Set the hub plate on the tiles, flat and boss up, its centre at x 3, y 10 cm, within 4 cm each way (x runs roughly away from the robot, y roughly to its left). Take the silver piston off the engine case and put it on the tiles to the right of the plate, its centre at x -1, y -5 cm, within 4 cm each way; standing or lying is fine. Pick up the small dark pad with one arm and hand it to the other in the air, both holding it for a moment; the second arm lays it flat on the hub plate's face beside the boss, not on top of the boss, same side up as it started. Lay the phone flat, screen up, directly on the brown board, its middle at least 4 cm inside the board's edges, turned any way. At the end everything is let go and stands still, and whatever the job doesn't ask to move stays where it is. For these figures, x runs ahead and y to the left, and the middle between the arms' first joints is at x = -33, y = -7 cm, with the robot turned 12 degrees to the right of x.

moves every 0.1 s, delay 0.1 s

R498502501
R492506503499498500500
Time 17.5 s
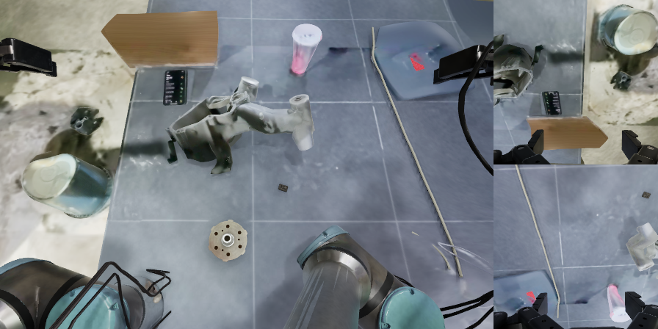C568 R589591326499590544400498501087 L415587324497587549400498497088

R483513507498496501500
R471522511497493501500
R458532514496489502500
R444542516495486502500
R429551515494484502500
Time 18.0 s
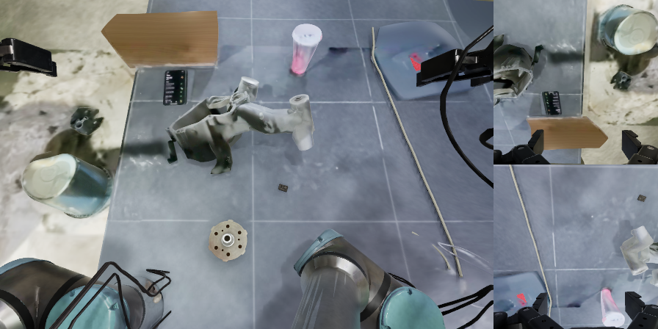C568 R583596328496590542400497495087 L415587324497587549400498497088

R416559512493481501500
R403566506492480501500
R392572497492478500500
R415557494494483500500
R409560484494481499500
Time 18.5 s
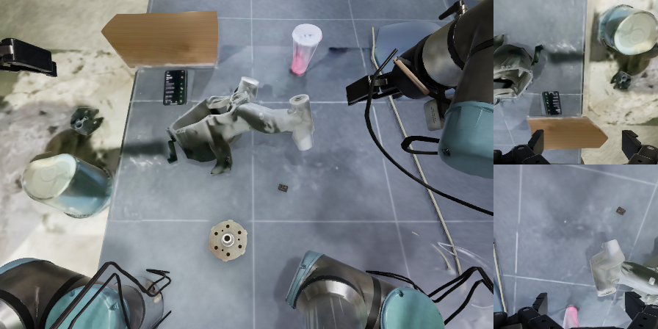C568 R558613331487593534403495477087 L415587324497587549400498497088

R405563473493480498500
R395570460493478497500
R416556465494482497500
R414559454495481496500
R415561443495481496500
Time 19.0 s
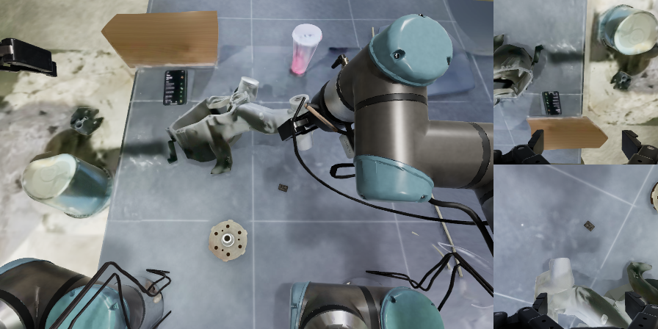C568 R527633322483596524410495456087 L415587324497587549400498497088

R412565429495479495500
R432552440496483496500
R436552432497483496500
R443551427497483495500
R446553420498482495500
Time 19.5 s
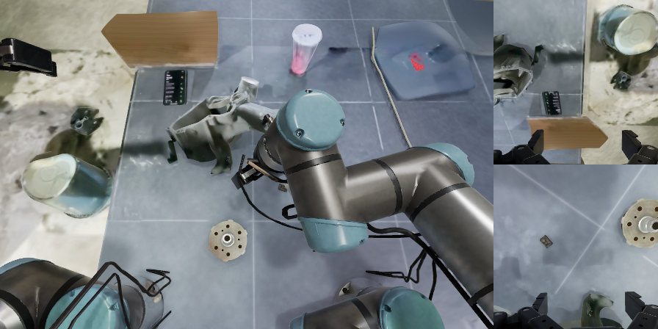C568 R505650303483597516420496440087 L415587324497587549400498497088

R452552417498482495500
R461547420499483495500
R470541428499485496500
R479532440499488496500
R486524456500492497500
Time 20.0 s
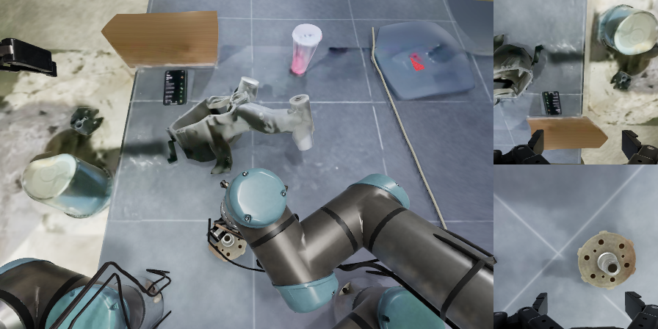C568 R493663281486598512431499428087 L415587324497587549400498497088

R492515471500495498500
R496509484500497499500
R498505492
R499502496
R499501498
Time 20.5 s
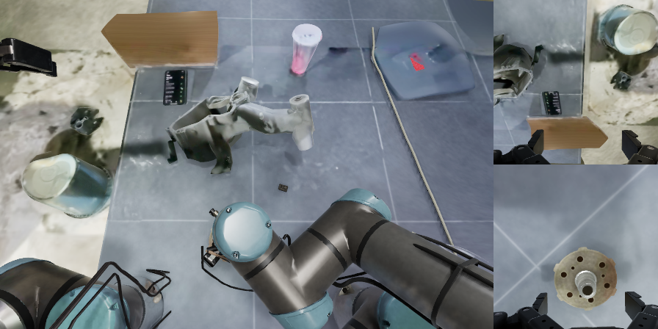C568 R491668272487599511435500424087 L415587324497587549400498497088

hold
hold
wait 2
R499505500500500500479
R498509501500500500479
R498514501500500500463
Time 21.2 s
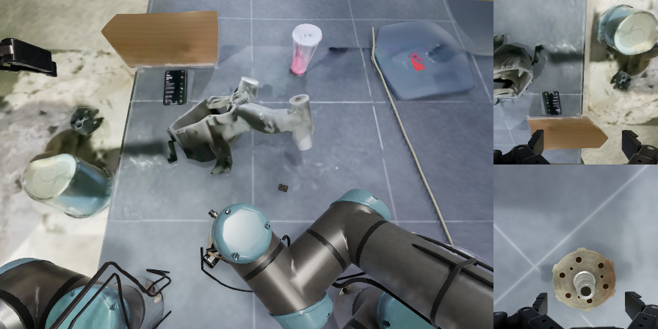C568 R490668272487599511435500424087 L415587324497587549400498497088

R497517501500500500463
R498519501500500500476
R498519500500500500484
R499515500
R500513500
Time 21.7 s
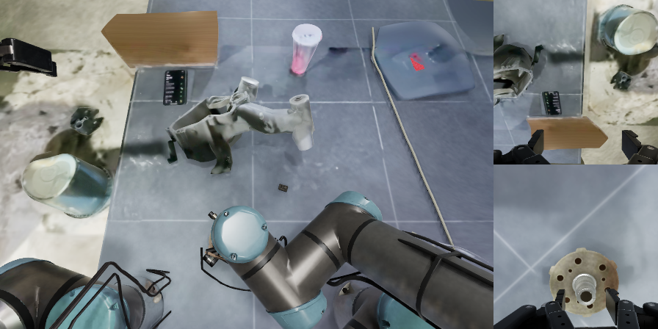C568 R490673272487599511435500424050 L415587324497587549400498497088

R500511500
R500509500
R500508500
R500506500
R500504500
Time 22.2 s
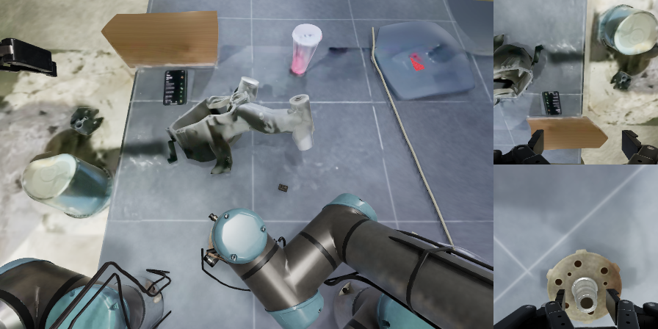C568 R489677272487599511435500424050 L415587324497587549400498497088

R500502500500500500460
R500501500500500500460
R501501500500500500460
hold
R501501500500500500463
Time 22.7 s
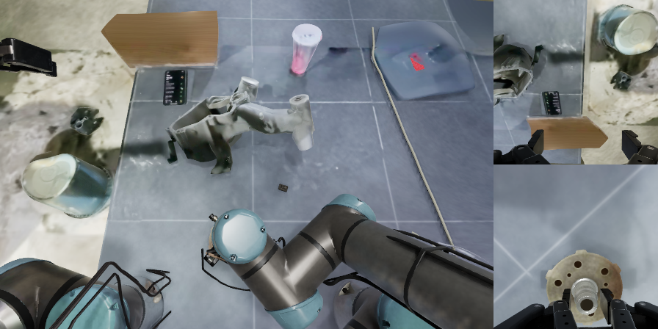C568 R489677272487598511435500424032 L415587324497587549400498497088

R501500500500500500473
R501500500500500500473
R501500500500500500473
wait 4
R500495500
R500490500
R499486500
R498481501
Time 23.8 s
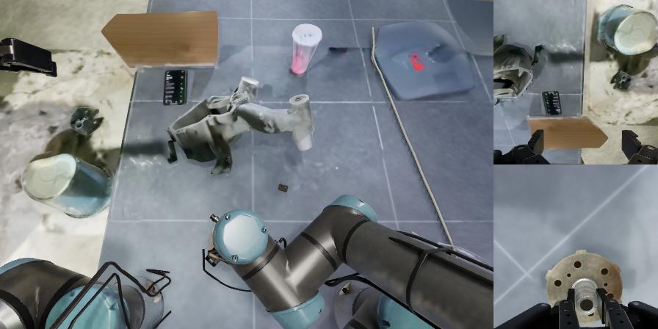C568 R490677272487599511435500424027 L415587324497587549400498497088

R498479502
R498478501
R498482501
R498487501
R498492501
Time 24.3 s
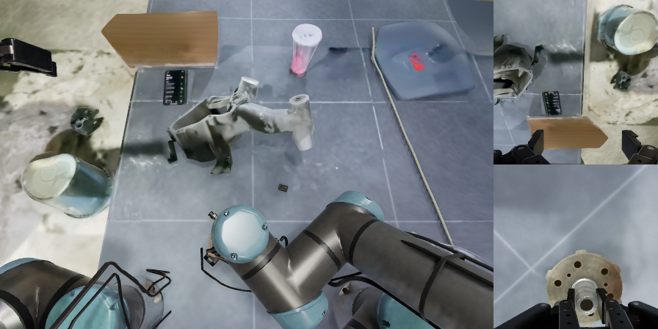C568 R490671272487599511435500424027 L415587324497587549400498497088

R498495501
R498497501
R498497501
R498498502
R498498502
R499498502
R499498501
R499498501
R498498501
R498498501
R498498501
R499498501
R494496506
R480492517
R460487534
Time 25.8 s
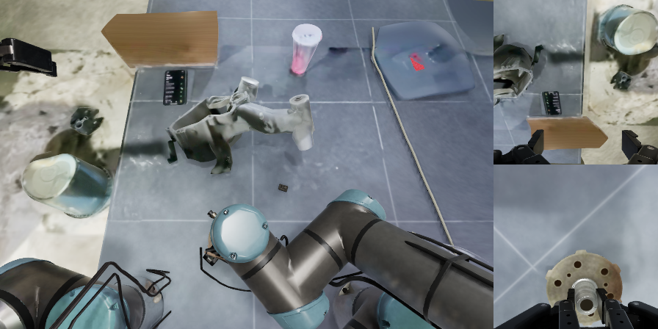C568 R490670272487599511435500424027 L415587324497587549400498497088

R437485552500501500490
R415486567
R399492576500502500490
R417497561
R413505560
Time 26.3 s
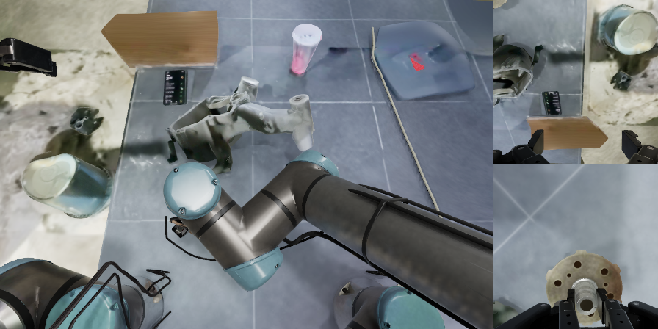C568 R471666287487599511434500425027 L415587324497587549400498497088

R415512556500502500490
R418516552
R432516542
R452512528
R471508517
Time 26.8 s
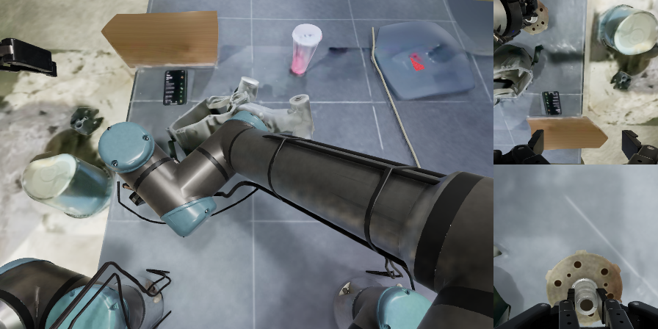C568 R446669303487599511433500426027 L415587324497587549400498497088

R484504509
R492502504
R496501502
R498500501
hold
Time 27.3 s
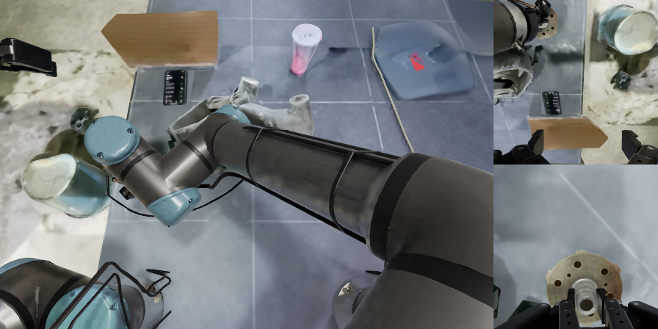C568 R441670306487599511433500426027 L415587324497587549400498497088

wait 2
R499505500
R499510500
R499514500
R500517500
R500514499
R501512499
R501509499
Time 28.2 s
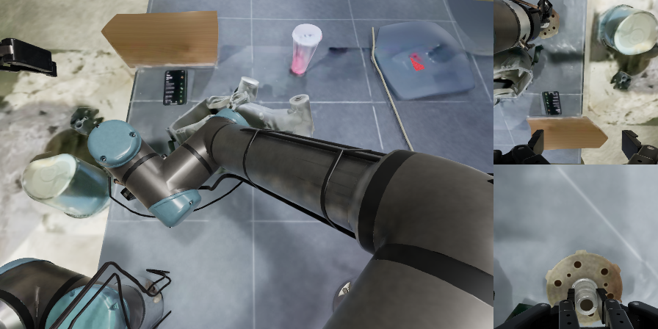C568 R440674306487599511433500426027 L415587324497587549400498497088

R501508499
R501508499
R501506499500500500521
R501505499500500500521
R501503499500500500521
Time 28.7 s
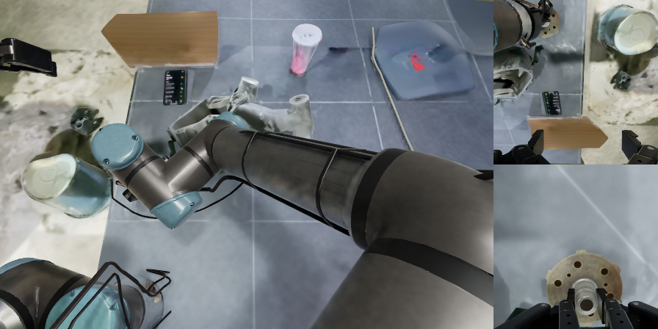C568 R440676306487599511433500426027 L415587324497587549400498497088

R500502500500500500521
R501502499500500500516
R501502499
R501502499
R501502499
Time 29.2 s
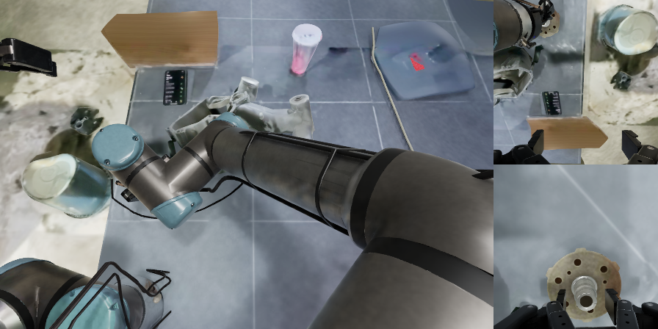C568 R440676306487598512433500426048 L415587324497587549400498497088

R501502499
R501502499
R501502499
R501502499
R501502499
R501496499500500500511
R501490499500500500511
R501484500500500500522
R500479500500500500522
R499476501500500500523
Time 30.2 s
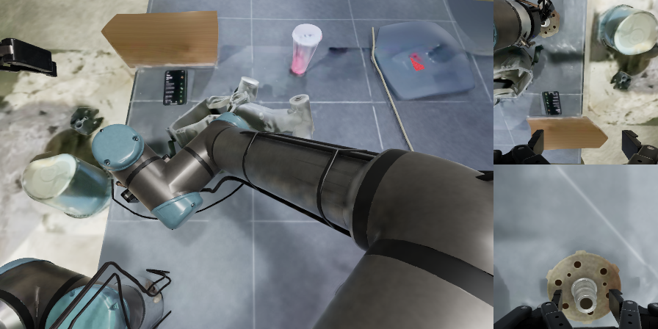C568 R441675306487599511433500426059 L415587324497587549400498497088

R499475501500500500522
R499480501500500500513
R499486501500500500510
R499491501
R499494501
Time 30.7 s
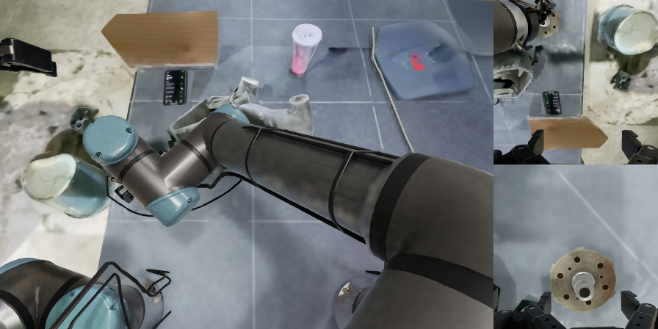C568 R441670306488599511433500426080 L415587324497587549400498497088

R499495501
R499496501
R500497501
R500497500
R500498500
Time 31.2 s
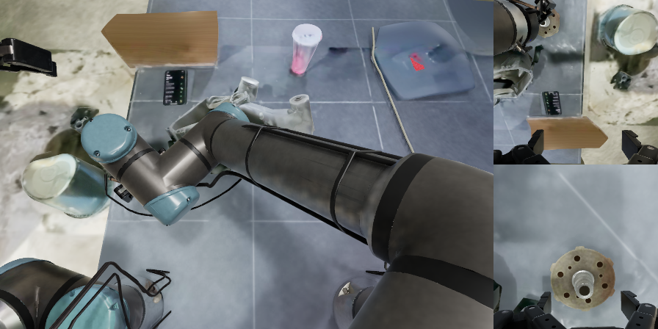C568 R441669306487599511433500426080 L415587324497587549400498497088

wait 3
R502494503
R507482509499502499500
R515464518498505497500
R525444526497508496500
R535426531495510495500
R544415531495511494500
R549411527494511494500
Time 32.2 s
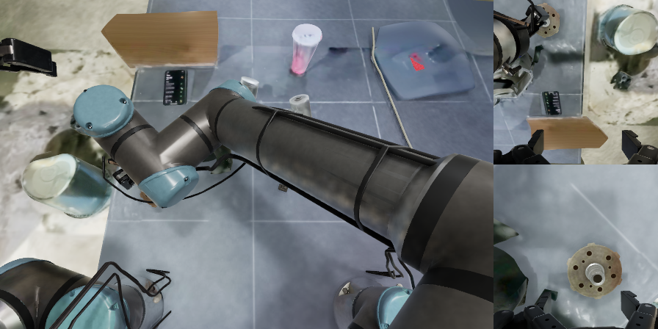C568 R446657311491599509429500430080 L415587324497587549400498497088

R548417520495510494500
R540433514496508496500
R527454508497505497500
R517473504498503498500
R509485502
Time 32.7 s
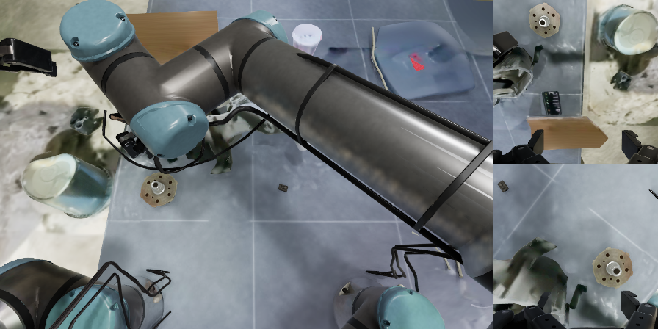C568 R458634317497600505423501437080 L415587324497587549400498497088

R504493502
R502496501
R501498501
hold
hold
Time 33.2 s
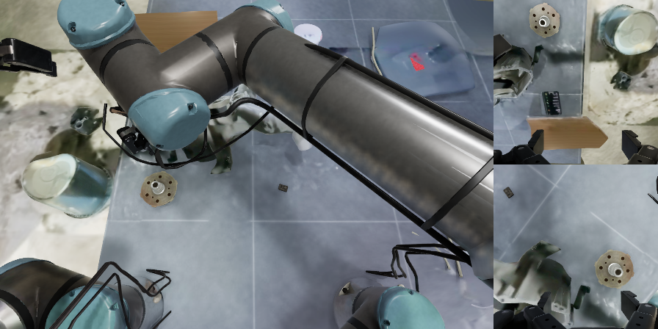C568 R459633318498600504422501437080 L415587324497587549400498497088

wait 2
R505502517499502500500
R520510556496507497500
R546523608492513494500
R543523600492512494500
R572535634489517493500
R560528603491513495500
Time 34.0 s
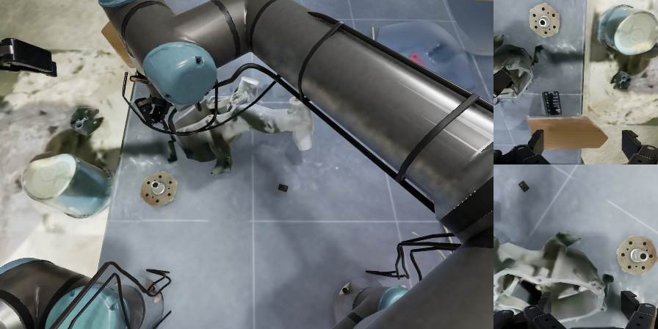C568 R466636336502600500418501443080 L415587324497587549400498497088

R587539622489516495500
R569531591491512496500
R585538597490513496500
R565529570492510497500
R561527560493509498500
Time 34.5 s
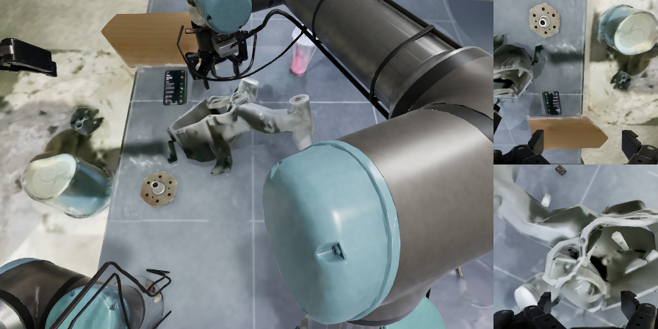C568 R488645369506599489410501456080 L415587324497587549400498497088

R542519539495506499500
R527513524497504500500
R515508513
R507505506
R503504502
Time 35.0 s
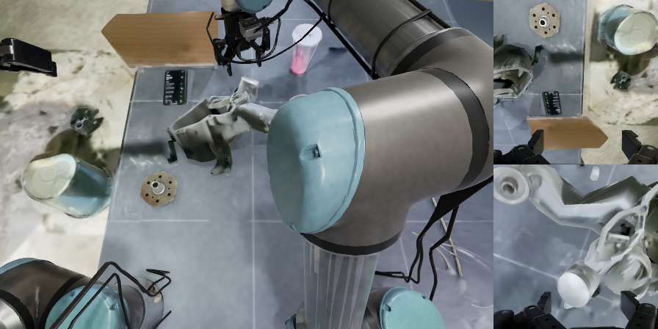C568 R500650381507599484408500462080 L415587324497587549400498497088

R501503501
R500503500
R500502500
R499502500
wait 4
R499506498
R500511497
R500516496
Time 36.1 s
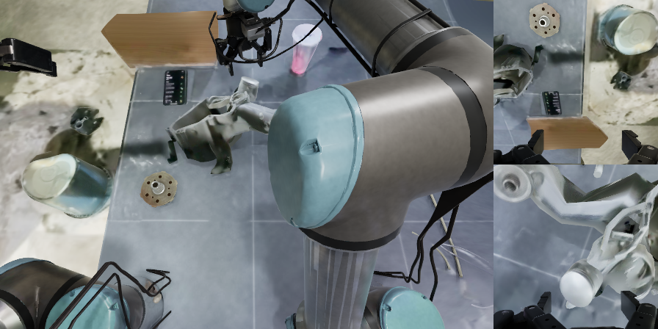C568 R500651382506599484407500462080 L415587324497587549400498497088

R501519495
R502521494
R502521494
R503522493
R503522493
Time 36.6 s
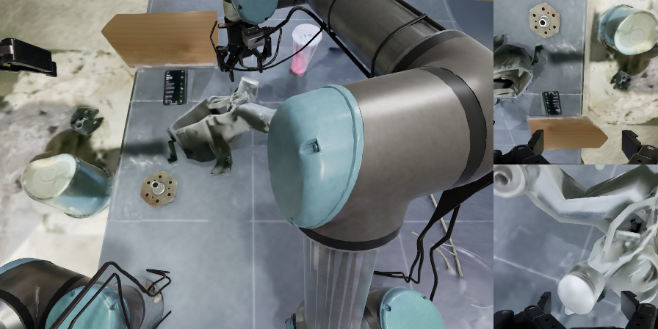C568 R501656381506599484407500462080 L415587324497587549400498497088

R503519494
R503516495
R502511497
R501507498
R501504498499500499460
